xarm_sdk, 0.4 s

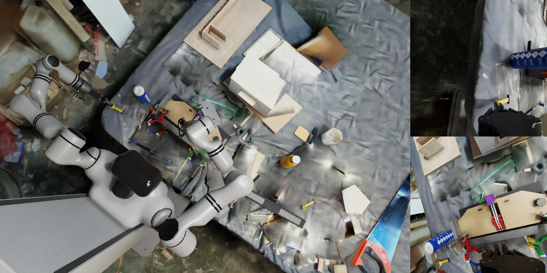R 308 15 185, 1 31 -95, -29 -91 -30, 12. L 189 396 39, 9 -58 -81, 15 -80 58, 4. Camera 179 -200 1321, 14 11 -98, 63 -78 0
right.set_servo_cartesian([308.3, 15.2, 184.6, -162.3, 4.8, -15.9])
right.set_gripper_position(165)
left.set_servo_cartesian([189.2, 396.2, 39.0, 144.2, 0.9, 10.0])
left.set_gripper_position(47)

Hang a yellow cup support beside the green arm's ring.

right.set_servo_cartesian([310.2, -33.5, 188.2, -162.9, 1.9, -11.4])
right.set_gripper_position(156)
left.set_servo_cartesian([194.0, 374.1, 61.2, 146.6, 6.1, 15.1])
left.set_gripper_position(0)
